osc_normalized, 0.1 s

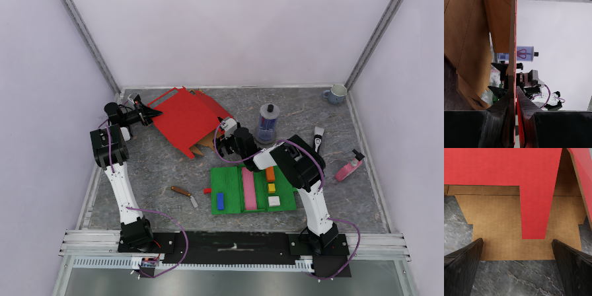R 426 37 21, 70 61 -37, 66 -75 0, 86. L 529 312 88, 46 -89 -1, 4 1 100, 3. Camera -153 -5 970, 50 4 -87, 2 -100 -4

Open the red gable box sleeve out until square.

[0.002, -0.001, 0.001, 0.002, -0.003, -0.002, -1.00, 0.010, -0.012, 0.011, 0.000, 0.000, 0.000, 1.00]
